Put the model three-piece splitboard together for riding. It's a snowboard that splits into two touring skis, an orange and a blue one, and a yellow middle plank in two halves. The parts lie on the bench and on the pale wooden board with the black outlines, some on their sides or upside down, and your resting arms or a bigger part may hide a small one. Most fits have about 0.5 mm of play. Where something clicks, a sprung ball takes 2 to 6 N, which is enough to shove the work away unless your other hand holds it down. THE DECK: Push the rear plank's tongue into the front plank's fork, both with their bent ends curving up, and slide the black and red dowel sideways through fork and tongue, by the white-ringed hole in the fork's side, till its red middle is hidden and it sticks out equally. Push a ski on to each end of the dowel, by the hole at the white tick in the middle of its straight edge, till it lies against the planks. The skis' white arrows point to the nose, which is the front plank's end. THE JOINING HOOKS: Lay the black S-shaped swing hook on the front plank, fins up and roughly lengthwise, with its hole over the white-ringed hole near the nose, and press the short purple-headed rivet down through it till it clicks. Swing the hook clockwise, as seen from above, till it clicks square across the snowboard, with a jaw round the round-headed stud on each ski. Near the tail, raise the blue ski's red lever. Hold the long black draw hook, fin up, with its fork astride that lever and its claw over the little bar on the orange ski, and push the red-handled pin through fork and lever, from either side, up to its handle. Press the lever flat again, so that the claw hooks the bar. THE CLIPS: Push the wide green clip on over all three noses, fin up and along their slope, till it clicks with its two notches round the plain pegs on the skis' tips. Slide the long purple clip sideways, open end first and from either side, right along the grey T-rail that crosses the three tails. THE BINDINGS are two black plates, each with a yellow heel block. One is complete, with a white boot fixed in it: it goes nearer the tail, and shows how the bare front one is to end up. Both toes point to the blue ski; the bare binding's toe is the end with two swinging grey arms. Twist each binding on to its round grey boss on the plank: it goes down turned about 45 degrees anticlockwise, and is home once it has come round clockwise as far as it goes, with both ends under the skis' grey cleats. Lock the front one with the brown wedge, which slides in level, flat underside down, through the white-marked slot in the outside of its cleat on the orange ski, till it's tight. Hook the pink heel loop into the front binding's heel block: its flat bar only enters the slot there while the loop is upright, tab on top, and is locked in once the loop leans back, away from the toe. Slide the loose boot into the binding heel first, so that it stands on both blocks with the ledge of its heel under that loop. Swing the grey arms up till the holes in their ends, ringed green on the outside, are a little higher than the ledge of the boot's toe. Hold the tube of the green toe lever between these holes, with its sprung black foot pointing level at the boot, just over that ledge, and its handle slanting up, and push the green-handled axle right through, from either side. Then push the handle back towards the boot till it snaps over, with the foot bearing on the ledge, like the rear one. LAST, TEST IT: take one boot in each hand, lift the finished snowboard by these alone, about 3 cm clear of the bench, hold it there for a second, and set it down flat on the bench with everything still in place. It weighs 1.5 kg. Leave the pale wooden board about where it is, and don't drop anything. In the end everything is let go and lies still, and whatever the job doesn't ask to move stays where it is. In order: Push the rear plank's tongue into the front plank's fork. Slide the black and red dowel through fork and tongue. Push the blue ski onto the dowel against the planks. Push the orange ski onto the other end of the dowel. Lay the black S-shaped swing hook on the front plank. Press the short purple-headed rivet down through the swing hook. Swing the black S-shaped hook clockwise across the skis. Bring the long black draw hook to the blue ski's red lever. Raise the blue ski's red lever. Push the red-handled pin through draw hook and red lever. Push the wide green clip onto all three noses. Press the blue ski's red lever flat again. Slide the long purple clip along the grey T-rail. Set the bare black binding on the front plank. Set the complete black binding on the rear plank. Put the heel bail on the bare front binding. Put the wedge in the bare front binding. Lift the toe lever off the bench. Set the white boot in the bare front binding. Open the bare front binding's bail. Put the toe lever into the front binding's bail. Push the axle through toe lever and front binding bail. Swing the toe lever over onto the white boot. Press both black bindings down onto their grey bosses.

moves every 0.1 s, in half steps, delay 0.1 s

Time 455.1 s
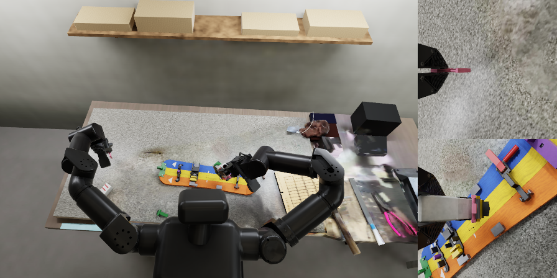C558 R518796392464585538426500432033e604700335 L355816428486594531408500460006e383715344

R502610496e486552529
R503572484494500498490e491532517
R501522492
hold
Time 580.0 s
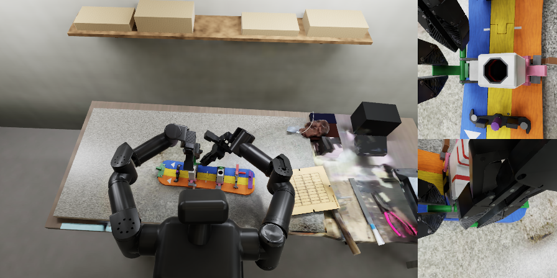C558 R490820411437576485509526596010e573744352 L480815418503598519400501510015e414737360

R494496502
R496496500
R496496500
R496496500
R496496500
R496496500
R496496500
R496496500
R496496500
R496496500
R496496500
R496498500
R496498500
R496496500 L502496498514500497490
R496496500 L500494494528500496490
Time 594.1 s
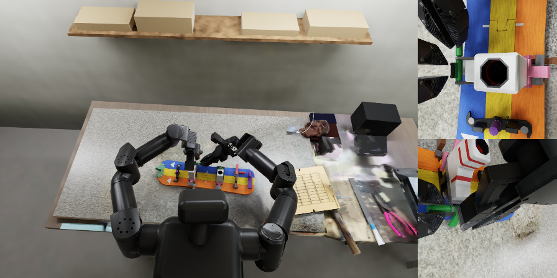C558 R490821411425566489508526596010e577749348 L479819419501598517400500508017e417738361

hold
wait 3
L500498498
L500498494504500500500
L499498492
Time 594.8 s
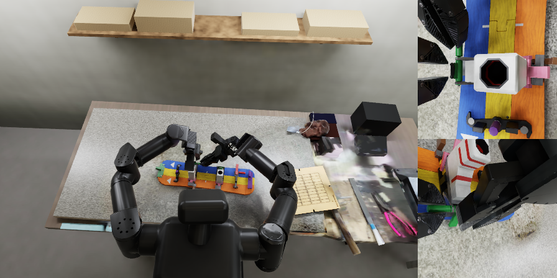C558 R490821411425566489508526596010e577749348 L479819418501598518400500508019e417738361

L495498492504500500500
L496496498
L496498500
L496498502
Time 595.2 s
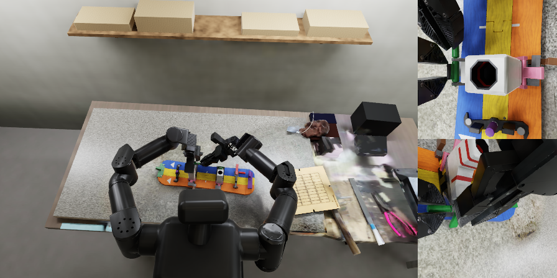C558 R490821411425566489508526596010e577749348 L479819417502598520400500509019e414739360

L496498502
L496498502
L498496502
L498496502
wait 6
L500498498504500500500
L500498494506500500500
L499500488506500500500
L497500490506500500500
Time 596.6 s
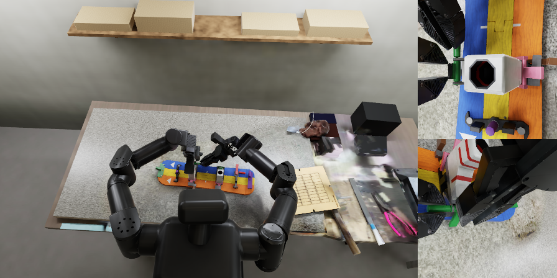C558 R490821411425566489508526596010e577749348 L479818417502597523400500508019e412739359

L497500490506500500500
L497500490506500500500
L499502488506500500500
L499502488506500500500
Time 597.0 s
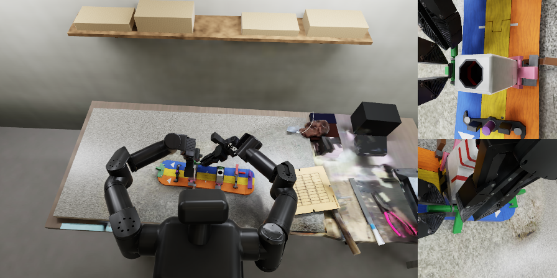C558 R490821411425566489508526596011e577749348 L479818415502596528400500508019e408740357

L499504488506502500500
L499506490506502500500
L499508490506500500500
L499508490506500500500
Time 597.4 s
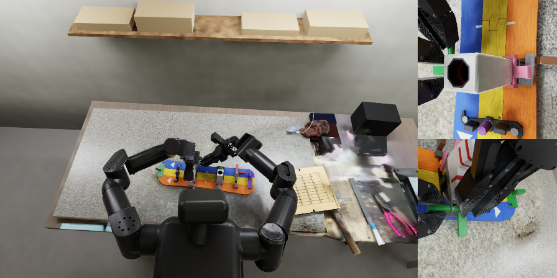C558 R490821411425566489508526596011e577749348 L479818414502594533400500508019e406742355

L499510490504500500500
L499512492504500500500
L500512494506500500500
L499512492506502500500
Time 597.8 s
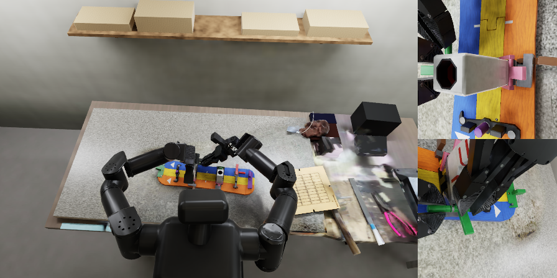C558 R490821411425566489508526596011e577749348 L479819413502593537400500507019e404743354

L499510492
L500508494
L500506498
L500506498
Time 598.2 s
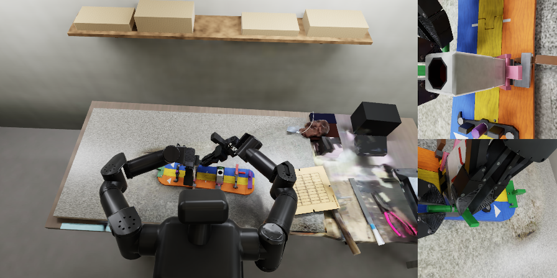C558 R490821411425566489508526596011e577749348 L479820413503592539400500508019e403744353

L500506496
L500504496
L500504496
L500506496
L500506496
L500504496
L500504496
L500504496
L500506496
L498502498
R500498500 L498500498
R500496498 L498500496
R500496498 L498498496
R500496498 L498498496
R500496498 L498498496
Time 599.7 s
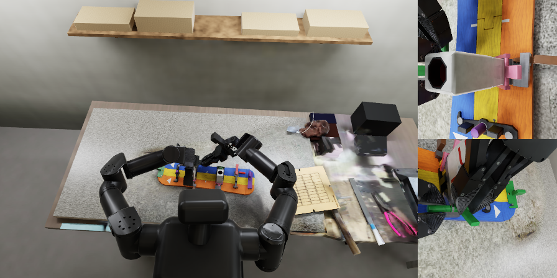C558 R490821411426566489508525596011e577749348 L479820412503592539400500508019e402744353

R500494496 L500498498
R500494496 L500496498
R500494498 L500494500
R498494498 L500494500
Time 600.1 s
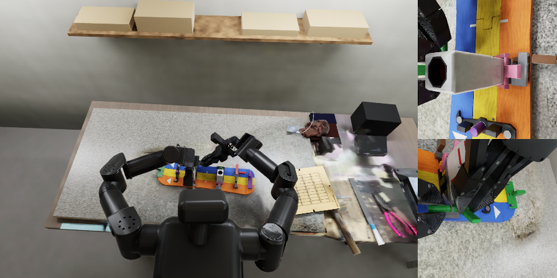C558 R490820411426566489508525596010e578749347 L479819411503592538400500509019e402744352

R498496498 L500494502
R498496496 L500492502
R500494496 L500492502
R498494496 L500492502
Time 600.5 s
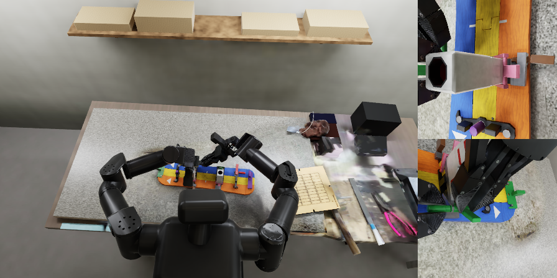C558 R490820410426566489508525596010e578749347 L478819411503592538400499509019e402744352

R498496498 L500494504
R498496500 L500494506
R498496500 L500494504
R498496500 L500494504
R498496500 L500496504
R498496500 L500496504
R500496500 L500496504
R500496500 L500496504
L500496504
L500496504
L500496502
L500498502
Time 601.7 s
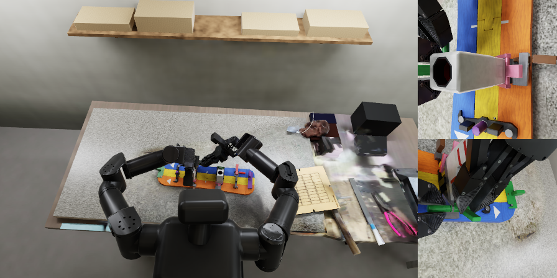C558 R490820410426566489508526596010e578749347 L479818411503592539400500508019e402744352

hold
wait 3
L500500500500500500515
R498498500 L500500500500500500515
L501496508496500500511
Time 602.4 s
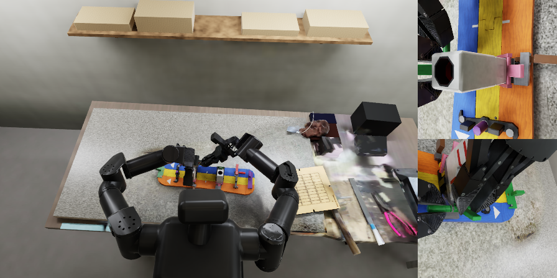C558 R490820410426566489508526596010e578749347 L478818411503592539400500508026e402743353

L501492518492500501500
L506488528492500501500
L508486528490500501500
L506488528490500501500
